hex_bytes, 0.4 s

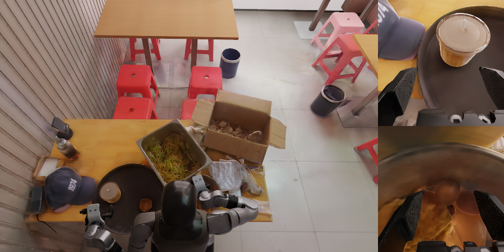R 59 1132 362, -21 75 62, 93 -4 36, 65. L -383 1098 248, -13 61 78, 98 -1 17, 81. Camera 1193, 1 84 54, 100 -2 0

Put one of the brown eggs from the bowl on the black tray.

7F48048377F8802800773800800800800800800000
